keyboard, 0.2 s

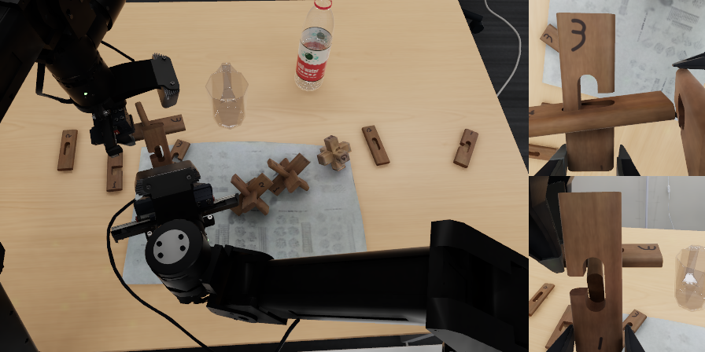R -127 531 278, -35 17 92, 94 7 34, 28. L -185 502 334, 15 99 3, 31 -1 -95, 28. Camera 704, 3 88 47, 100 -3 0

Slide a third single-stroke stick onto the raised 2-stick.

R> a1 f6 x28 L> x28
